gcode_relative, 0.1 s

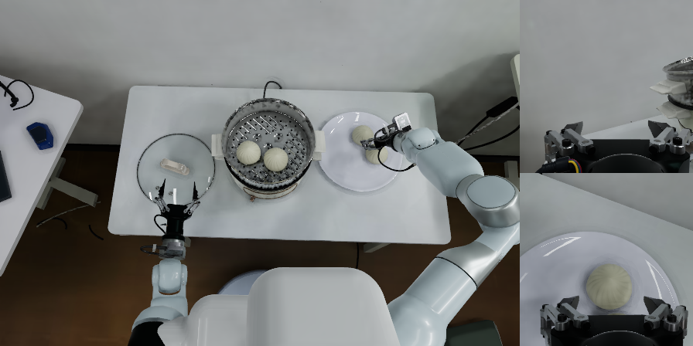R 640 -358 78, 45 22 -86, 42 -91 0, 90. L 433 284 186, 100 -1 -7, -2 -97 -25, 90. Camera 76 22 1345, 32 1 -95, 2 -100 -1

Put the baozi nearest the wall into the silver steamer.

T1 G91 G1 X0.0 Y0.2 Z-0.4 A0.0 B0.0 C0.0 S89.8
